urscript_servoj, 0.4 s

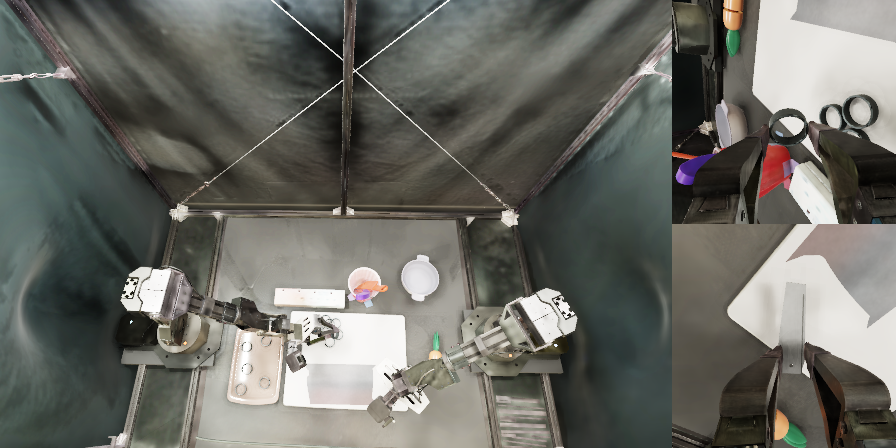R joints 23 6 29 2 53 -21, -140 -161 59, -3 2 -100, 72 70 -1, 17. L joints -2 5 50 -4 -24 81, 0 25 84, -1 -85 -53, -21 52 -83, 30. Camera -219 15 1234, 45 1 -89, 2 -100 0
servoj([0.4016, 0.1003, 0.5106, 0.0331, 0.9331, -0.3733]) # right
rq_move(188) # right
servoj([-0.0341, 0.0914, 0.8747, -0.0641, -0.4157, 1.4180]) # left
rq_move(137) # left

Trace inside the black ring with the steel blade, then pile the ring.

servoj([0.4432, 0.1773, 0.5585, 0.0196, 0.8380, -0.4339]) # right
rq_move(255) # right
servoj([-0.0338, 0.0433, 0.7405, -0.1493, -0.0360, 1.4377]) # left
rq_move(199) # left
